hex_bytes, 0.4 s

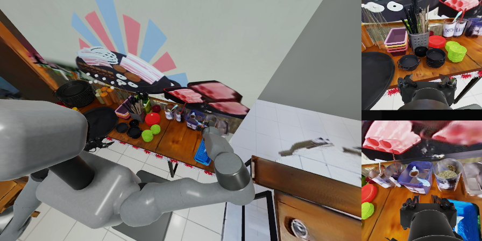R 165 831 573, -7 74 67, 96 24 -16, 40. L -580 893 499, 43 59 68, 85 0 -53, 89. Camera 1018, 0 79 62, 100 0 0

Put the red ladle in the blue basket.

B2D4C2A5DA82B0F73580A800800800800800800000
